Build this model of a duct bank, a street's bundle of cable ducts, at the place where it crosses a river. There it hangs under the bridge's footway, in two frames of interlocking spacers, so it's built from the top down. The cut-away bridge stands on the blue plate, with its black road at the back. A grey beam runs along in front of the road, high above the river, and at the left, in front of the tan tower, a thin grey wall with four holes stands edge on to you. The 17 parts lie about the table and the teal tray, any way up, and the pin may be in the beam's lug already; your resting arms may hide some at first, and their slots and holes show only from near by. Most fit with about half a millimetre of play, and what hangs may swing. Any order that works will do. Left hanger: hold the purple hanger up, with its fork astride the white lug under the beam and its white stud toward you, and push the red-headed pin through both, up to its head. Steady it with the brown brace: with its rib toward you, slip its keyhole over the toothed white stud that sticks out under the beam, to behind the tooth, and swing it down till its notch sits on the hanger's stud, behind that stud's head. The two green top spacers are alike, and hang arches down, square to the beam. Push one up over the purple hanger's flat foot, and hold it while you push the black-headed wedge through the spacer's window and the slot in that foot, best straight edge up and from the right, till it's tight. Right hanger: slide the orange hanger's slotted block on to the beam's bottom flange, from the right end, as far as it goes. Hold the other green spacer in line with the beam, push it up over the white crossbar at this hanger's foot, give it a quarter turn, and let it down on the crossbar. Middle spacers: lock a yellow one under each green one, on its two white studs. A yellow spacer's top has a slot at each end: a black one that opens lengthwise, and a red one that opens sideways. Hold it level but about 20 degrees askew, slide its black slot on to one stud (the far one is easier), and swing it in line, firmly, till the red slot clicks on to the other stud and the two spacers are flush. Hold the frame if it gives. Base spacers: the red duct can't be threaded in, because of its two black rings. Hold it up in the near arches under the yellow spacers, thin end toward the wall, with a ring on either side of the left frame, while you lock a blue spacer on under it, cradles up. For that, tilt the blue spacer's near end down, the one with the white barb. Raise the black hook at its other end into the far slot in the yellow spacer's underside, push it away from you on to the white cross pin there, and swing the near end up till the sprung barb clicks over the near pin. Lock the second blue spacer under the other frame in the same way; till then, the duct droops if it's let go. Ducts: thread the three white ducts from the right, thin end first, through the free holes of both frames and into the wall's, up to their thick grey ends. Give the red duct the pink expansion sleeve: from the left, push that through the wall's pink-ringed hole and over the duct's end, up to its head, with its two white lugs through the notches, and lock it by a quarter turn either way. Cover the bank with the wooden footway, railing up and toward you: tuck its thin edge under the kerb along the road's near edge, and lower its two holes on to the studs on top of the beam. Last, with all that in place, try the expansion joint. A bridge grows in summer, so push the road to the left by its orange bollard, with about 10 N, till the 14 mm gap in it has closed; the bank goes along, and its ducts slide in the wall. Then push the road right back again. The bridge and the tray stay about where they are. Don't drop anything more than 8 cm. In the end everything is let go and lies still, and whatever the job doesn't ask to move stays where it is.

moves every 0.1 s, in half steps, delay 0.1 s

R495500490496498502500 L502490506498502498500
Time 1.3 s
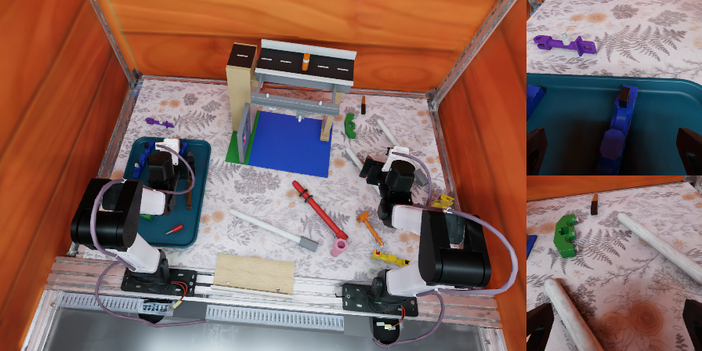C563 R599718374516543589598505480091 L434726382494546588600505504091

R492500481494498504500 L503480514496502496500
R491476469492496505500 L504456520491504493500
R491446463495498506500 L505424532491504491500
R485426443491496509500 L504394520485506487500
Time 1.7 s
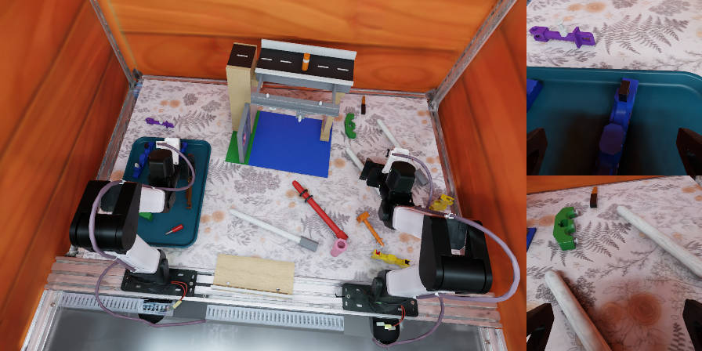C563 R599717371515546587598505481091 L434725383494551586600505504091

R480428425483496511500 L504388500475506486500
R476428408473496514500 L505392461467506485500
R474424398467494517500 L507400433461506483500
R473426386461494517500 L508414403456506481500
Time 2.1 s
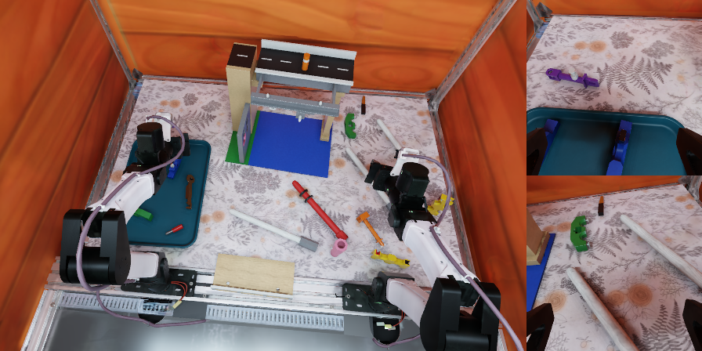C563 R596703361512549586598507482091 L434703386497554584600501502091

R472434376457494520500 L509420389456506481500
R471444368453494520500 L512428373458506481500
R473446364453496520500 L515432364462504481500
R474454374457496518500 L515446368466504483500
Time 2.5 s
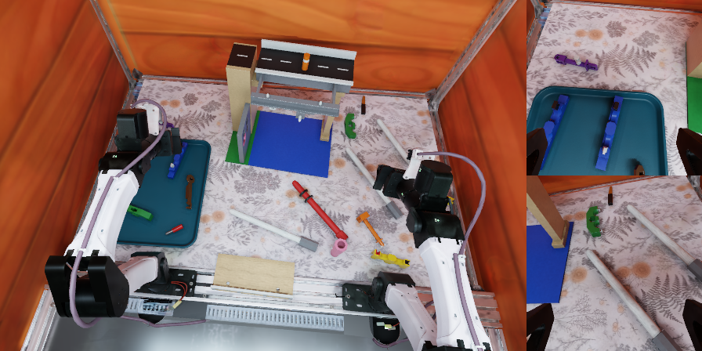C563 R593689348507558581598511484091 L434688375502564577600496501091

R475458384463496515500 L514456378471504484500
R477464391465496513500 L513462389475502484500
R481476419475496510500 L511474419481502488500
R484474429477498510500 L514470421485502487500
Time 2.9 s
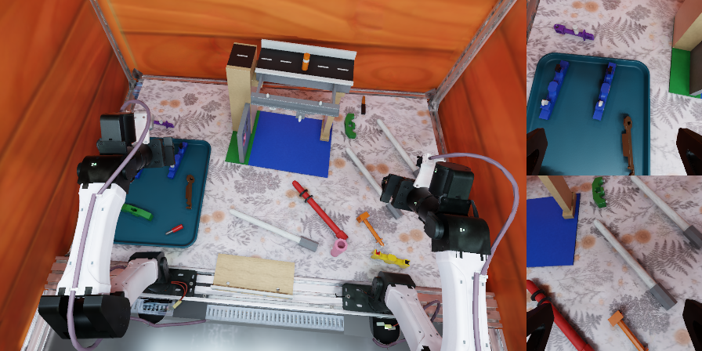C563 R590678332501571570598514484091 L435679357506574567600491501091

R485474433477498512500 L515466414487502487500
R484460431479498512500 L516456404489500487500
R488468447485498509500 L514460425493500489500
R486480451485496507500 L514468425491500489500
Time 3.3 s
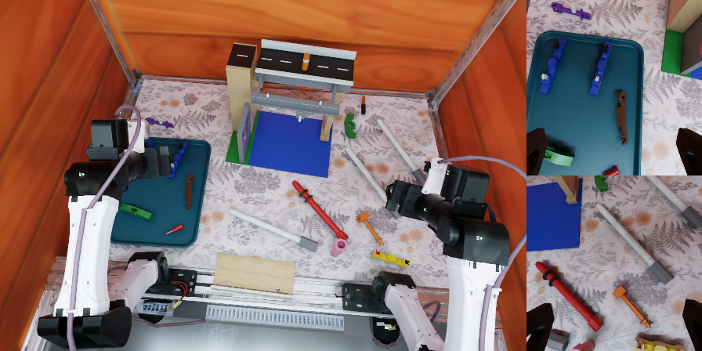C563 R589673324499576565597516483091 L436675347508577563599489502091

R488486455485496507500 L514478429489502489500
R489476459488496505500 L514476427491502489500
R489474465492496505500 L513474435493500491500
R490480471494496502500 L513476443495500490500
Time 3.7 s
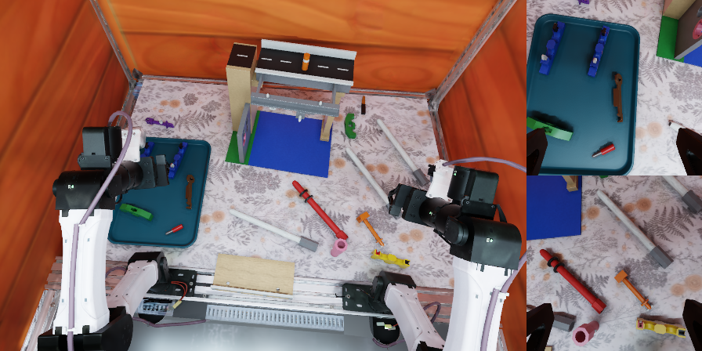C563 R588671319497580560597518482091 L436673339509580559599487502091

R492488475494496502500 L512482451495500490500
R494490480 L513484457495502492500
R495488484 L513484461497502492500
R495486486 L511482465499502492500
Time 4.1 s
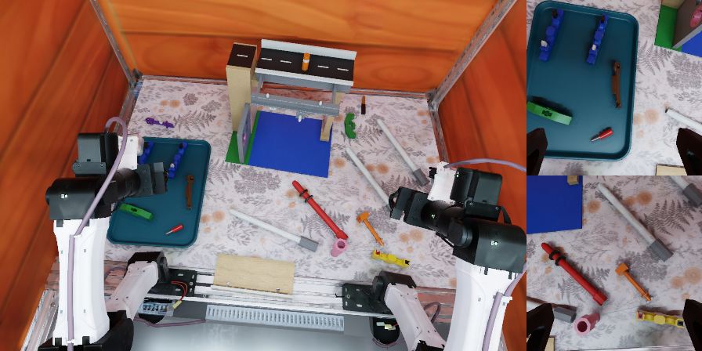C563 R588670317496581558597518482091 L437671332510582557599486503091

R495486488 L511482467499502492500
R495486490 L512482469501500492500
R497486490 L512482469502500494500
R497486492 L510484475502502494500
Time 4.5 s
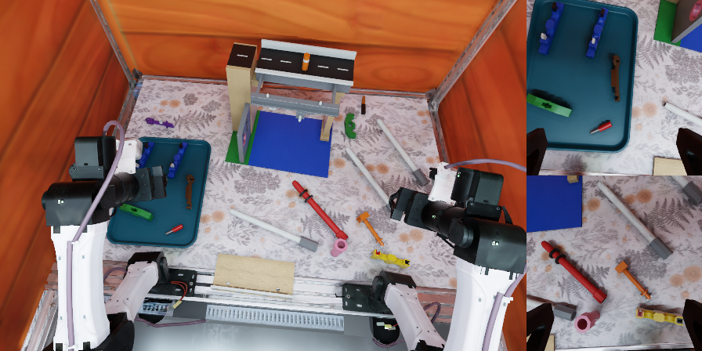C563 R588669316496582558597518482091 L437671329510582556599485504091

R495488492 L508484479502502494500
R494490495 L509484485502502494500
R496496494 L509486487502502494500
R498498496 L509484489504502496500
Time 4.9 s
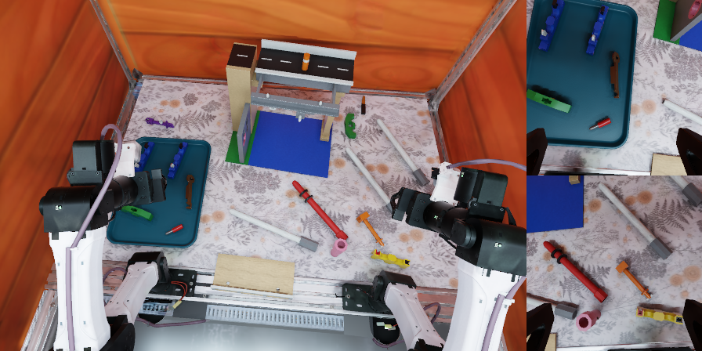C563 R588668315495581558597518482091 L437670327510582556599485504091

L509484489504502496500
L507488491
L507492493
L506496496
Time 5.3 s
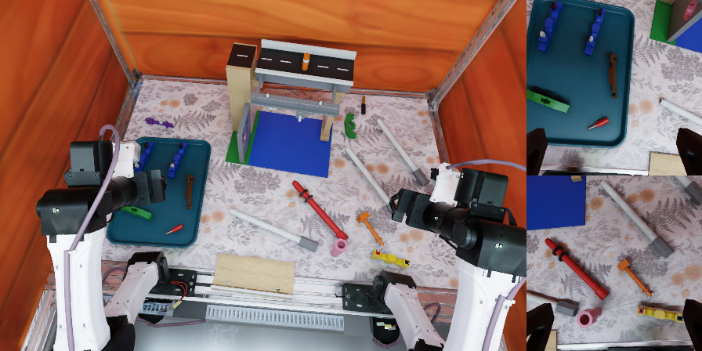C563 R587668315494581558597518484091 L438669327512582557599484503091

L504498498
hold
hold
hold
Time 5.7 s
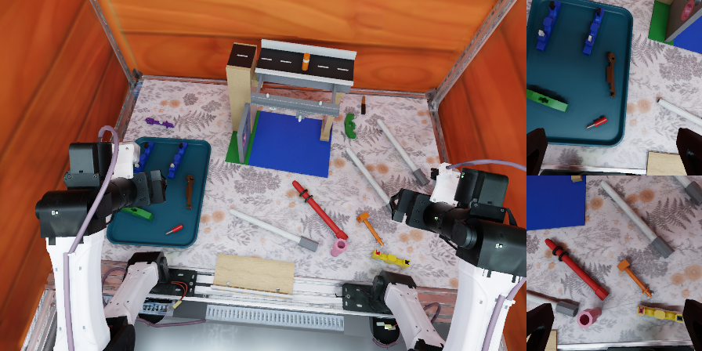C563 R587668315495581558597518483091 L438668326512581557598483504091

hold
hold
hold
L499512508500506502486
L499522512498512506486
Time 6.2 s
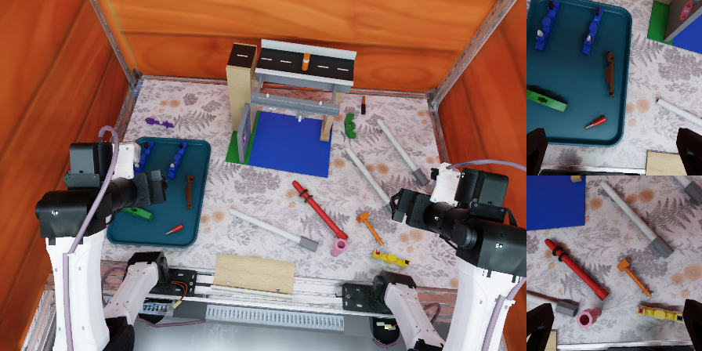C563 R587668315495581558597518483091 L438668326513581557598482503088

L501550514491526511478
L501574514483538517485
L499602510478554526478
L499618508477568534486
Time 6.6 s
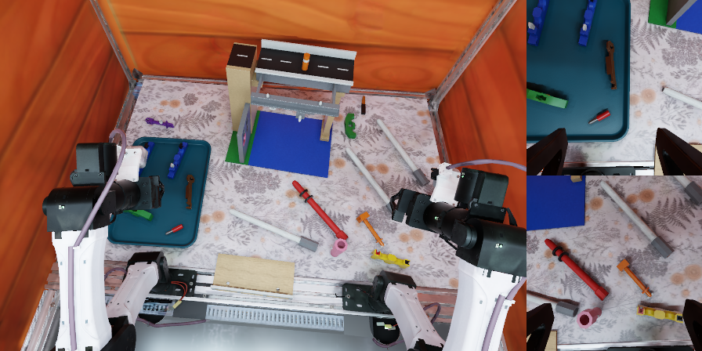C563 R587668315495581558597518483091 L439673326514584552599485497063

L500630506475580536493
L502630504475586536500
L502630504477590538500
L498632502477590540500
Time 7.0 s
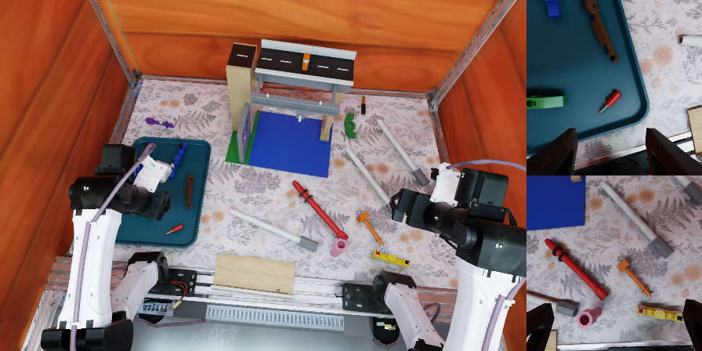C563 R587668315495581558597518483091 L440695324517594529592496461049

L496628500479588540500
L494622498479584538500
L492606501483574534500
L490590501484564529500
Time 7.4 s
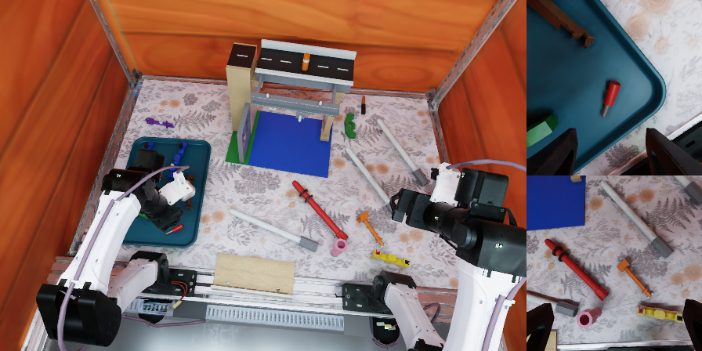C563 R587668315495581558597518483091 L442713323511599508568499426049

L488564501490548523500
L488544499493536517500
L486530495495522512500
L485524491495514510500
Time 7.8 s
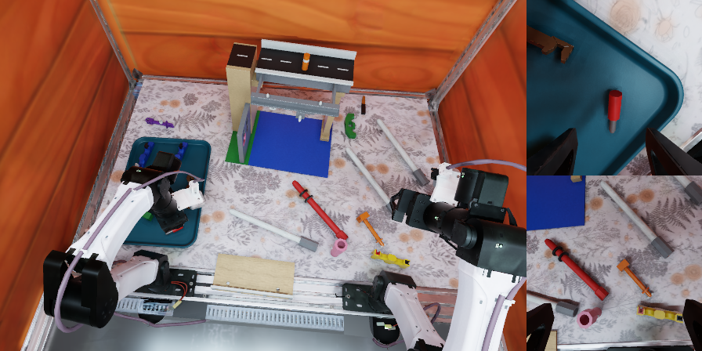C563 R587668315495581558597518483091 L443722324504600503550500413049

L485520487493510511500
L485520485493508511500
L485520483493508509500
L485520483491506509500
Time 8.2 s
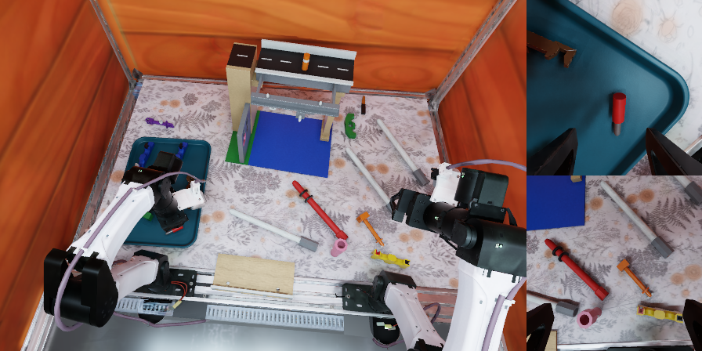C563 R587668315495581558597518483091 L443722325503600504547502412049

L487516485493506509500
L491508493495504506500
L494504495
L498502496
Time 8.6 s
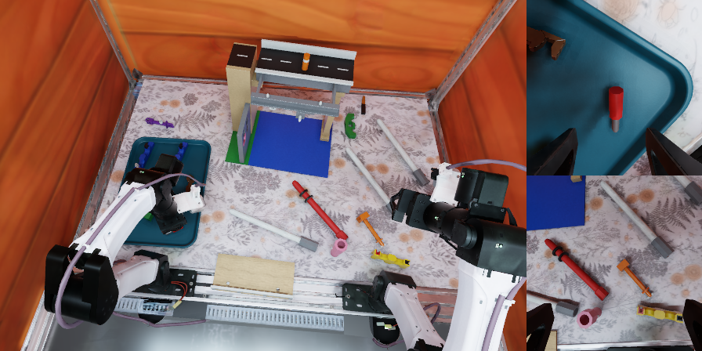C563 R587668315495581558597518483091 L441724323500600501545501411049

hold
hold
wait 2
L504504498502498494500
L508508497503498490500
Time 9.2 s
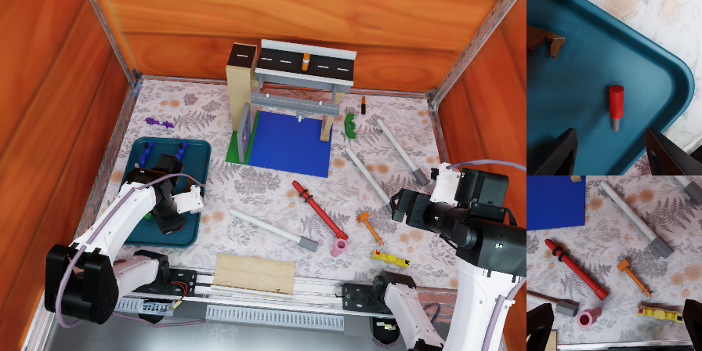C563 R587668315495581558597518483091 L441724323499600500545501411049

L508522497505500488500
L510528503511500483500
L511532507509500485500
L513528513509500487500
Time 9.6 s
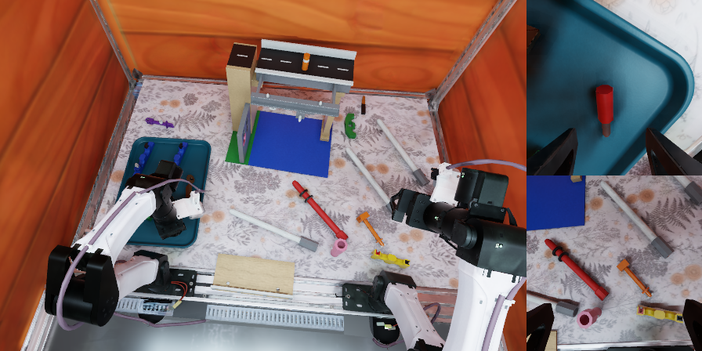C563 R587668315495581558597518483091 L440729320500600498544498410049

L514522519507500489500
L514520519507500489500
L513518517505500490500
L513516515505498492500
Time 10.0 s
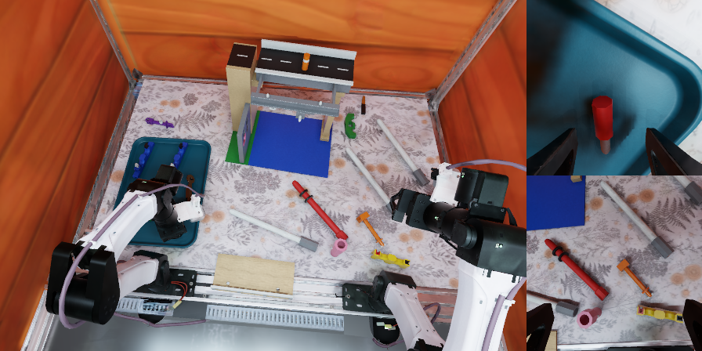C563 R587668315495581558597518483091 L440734320501600499543499410049

L513512513505498492500
L511512513505498492500
L509514511505498494500
L509510511505498494500
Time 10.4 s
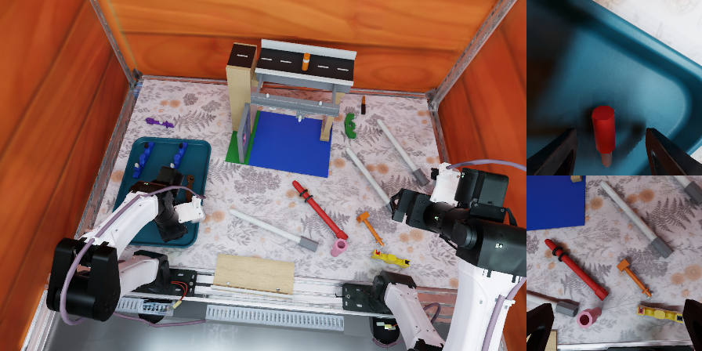C563 R587668315495581558597518483091 L440736321501600500543500410049

L509504511504498494500
L509498513504498494500
L509498511504498494500
L509496511504498494500
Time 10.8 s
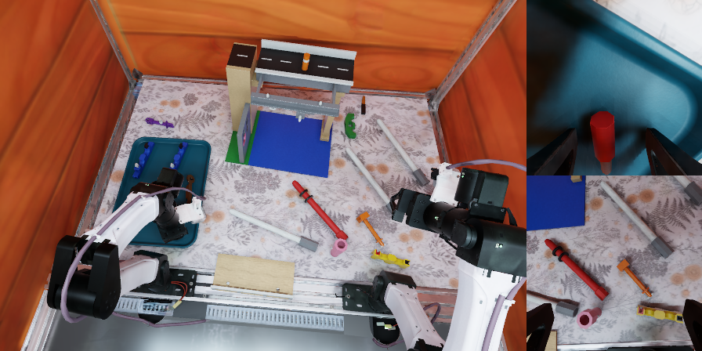C563 R587668315495581558597518483091 L440737321501600500543500410049

L509496511504498494500
L509496511504498494500
L509496511504498494500
L509496509504498494500
L509496507504498494500
L509498507
L507498507
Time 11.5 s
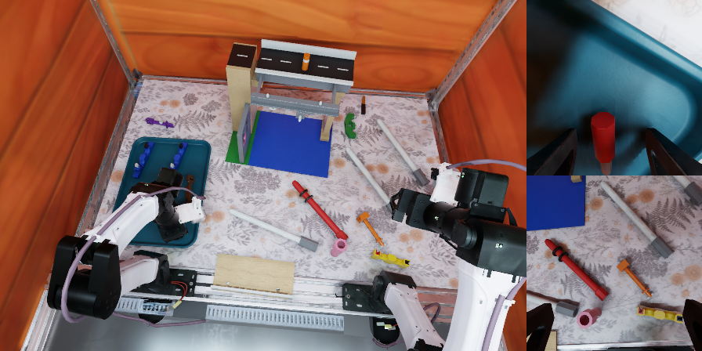C563 R587668315495581558597518483091 L441737321503600501543499410049

L500498504
L496498498
L494480496
L492462497
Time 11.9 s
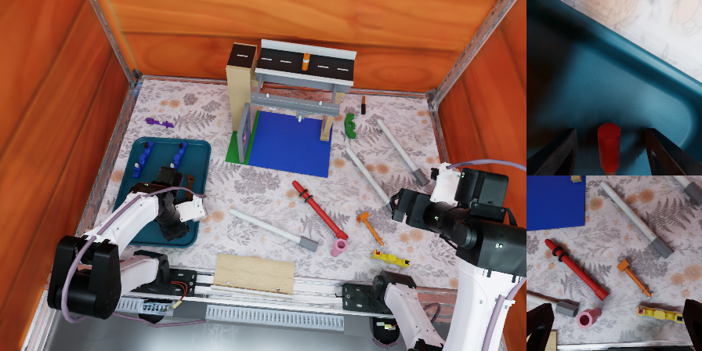C563 R587668315495581558597518483091 L442737323506600503543500410049

L490442495
L489432487
L488442477492502505500
L490456471490502505500
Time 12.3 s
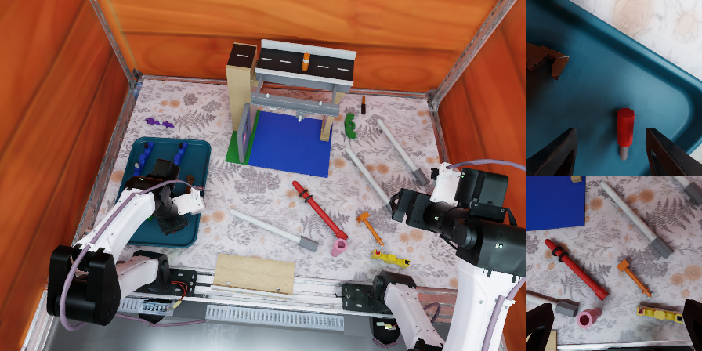C563 R587668315495581558597518483091 L442729326506600507544503411049

L489476469488502505500
L490486471490502505500
L492492477492502505500
L493492483494502504500
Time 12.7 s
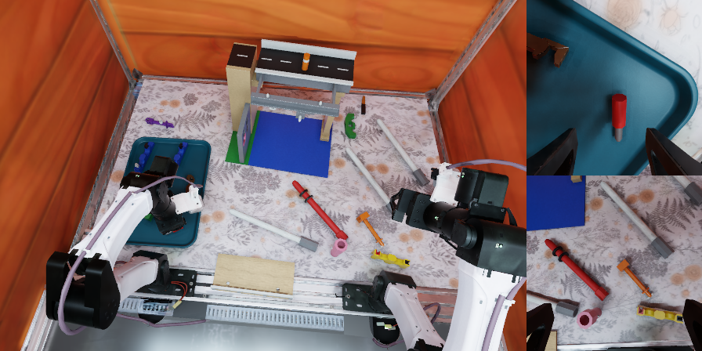C563 R587668315495581558597518483091 L441726324506600504544501410049

L493492487
L493492487
L493494489
L493496493
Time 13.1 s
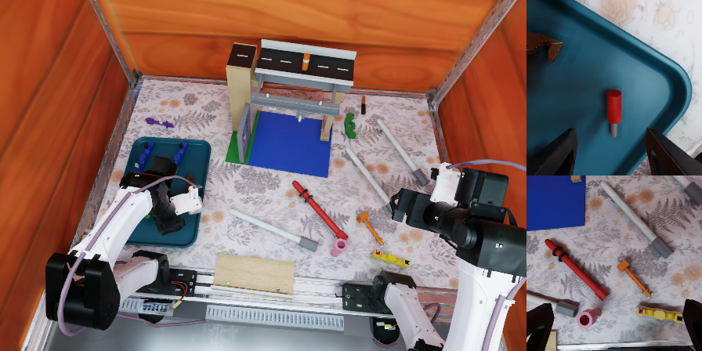C563 R587668315495581558597518483091 L441725323505600503544500410049

L496498496
L496500500
L496500500
L496502502
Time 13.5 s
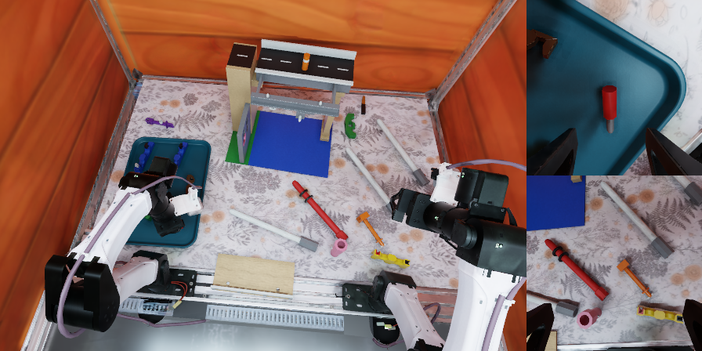C563 R587668315495581558597518483091 L441724322505600502544499410049

hold
hold
hold
hold
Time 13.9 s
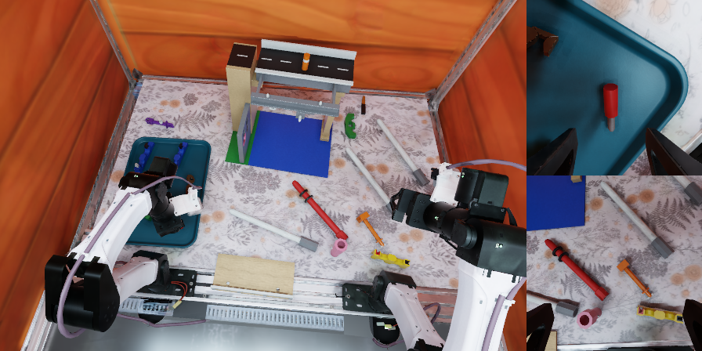C563 R587668315495581558597518483091 L441724322504600502544500410049

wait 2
L506500504
L511498507
L513498507
L511498507
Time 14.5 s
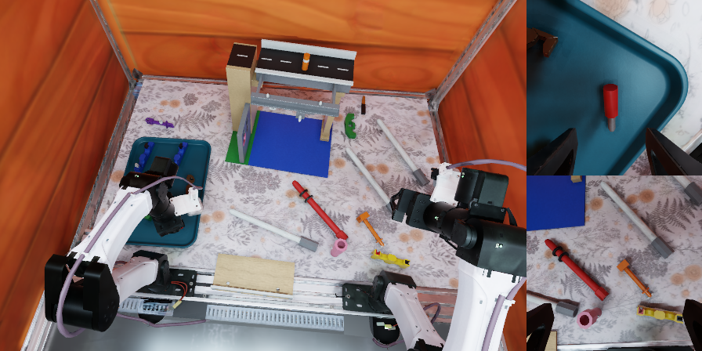C563 R587668315495581558597518483091 L441724322504600502542500409049

L506500505
L502500506
L502500506
L502500506
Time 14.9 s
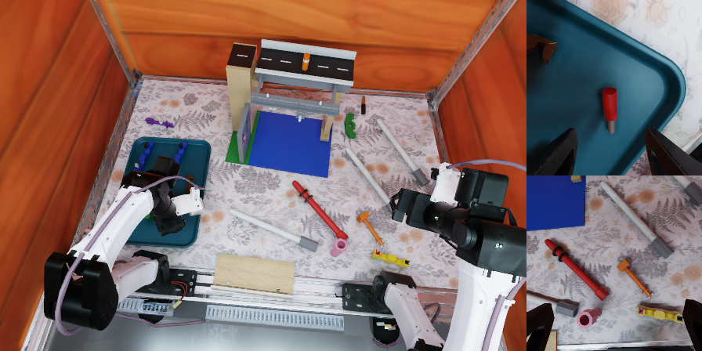C563 R587668315495581558597518483091 L442724322504600501542500409049

L502500506
L502500506
L502500504
L502500504
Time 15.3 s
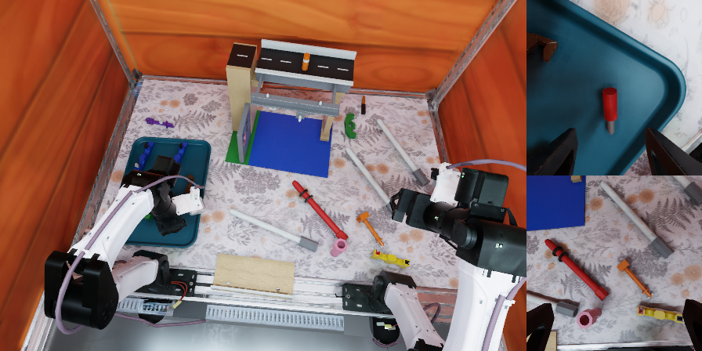C563 R587668315495581558597518483091 L442724322504600501543499410049

L502500504
L500500504
hold
hold
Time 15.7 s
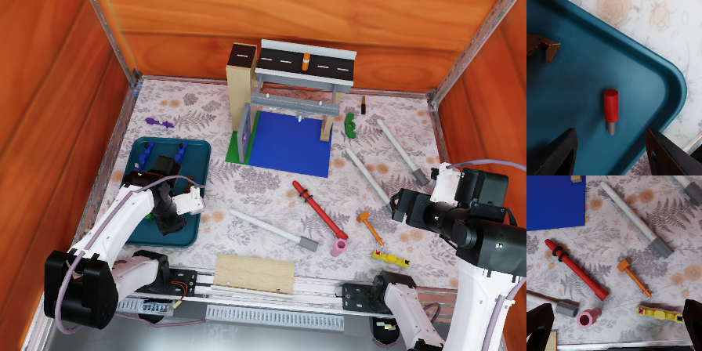C563 R587668315495581558597518483091 L442724322504600502544500410049

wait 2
L502508496502502496500
L503514492502502494500
L504522494501502492500
L503528490501502492500
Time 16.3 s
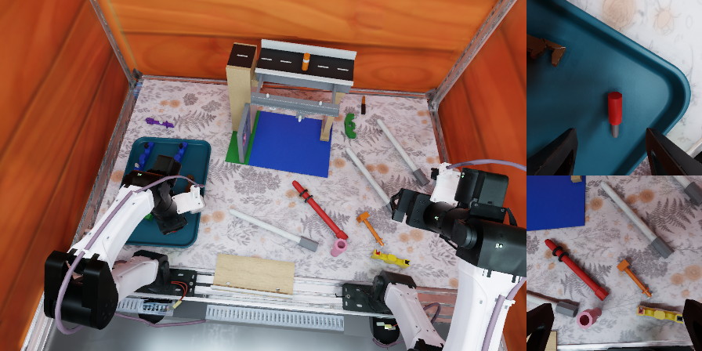C563 R587668315495581558597518483091 L442724323504600503544501410049

L503530490501502490500
L505528492501502490500
L507522491501502490500
L507520493501502490500
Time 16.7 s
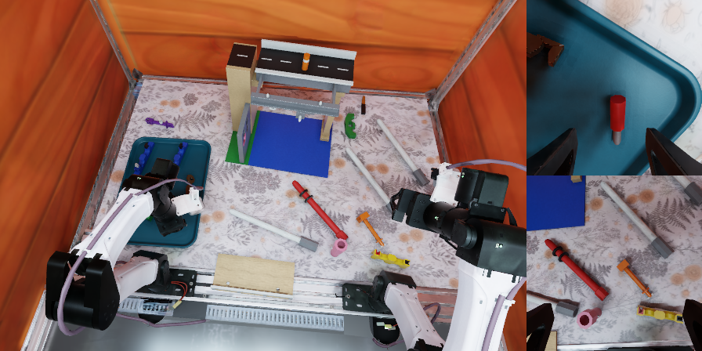C563 R587668315495581558597518483091 L441728324505600505545502411049

L507522493501502490500
L507518491499502490500
L507514489499504490500
L509512487497504490500
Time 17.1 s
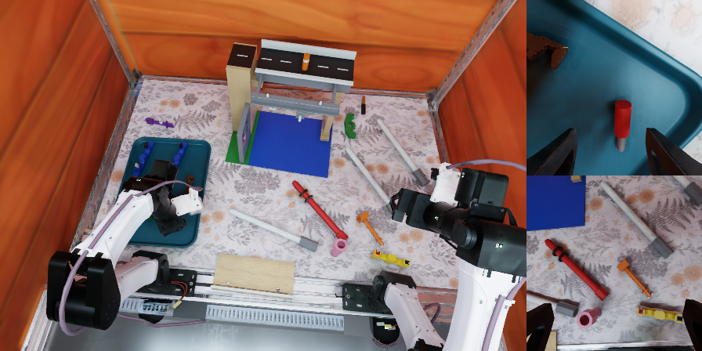C563 R587668315495581558597518483091 L441729325506600507546503411049

L509512485497504492500
L509512483495504492500
L509512483495504492500
L507508485497504492500
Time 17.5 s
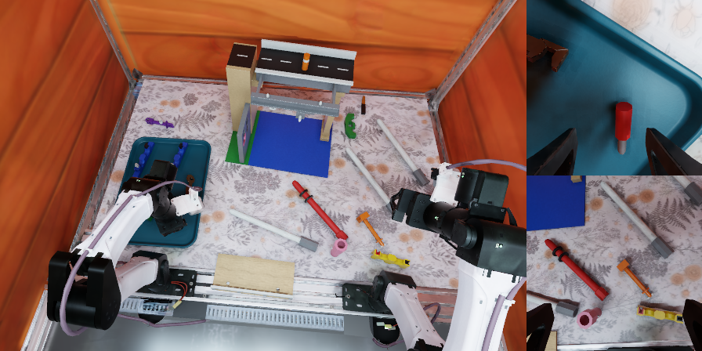C563 R587668315495581558597518483091 L441729325506600507546503411049

L505504492
L504500496
hold
hold
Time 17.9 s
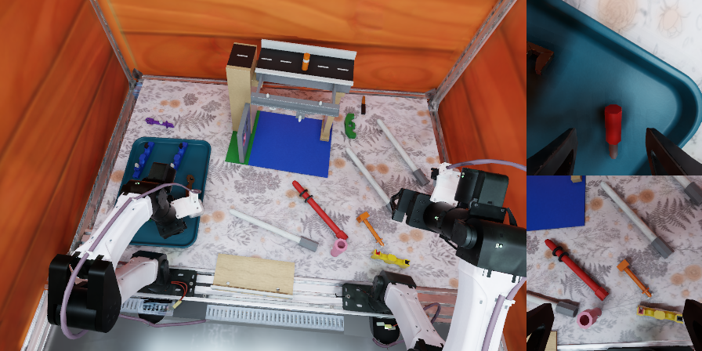C563 R587668315495581558597518483091 L442730323510599506544501410049

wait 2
L500502500
L500504500
L502510498496498502500
L502514498494498502500
L502516498494498502500
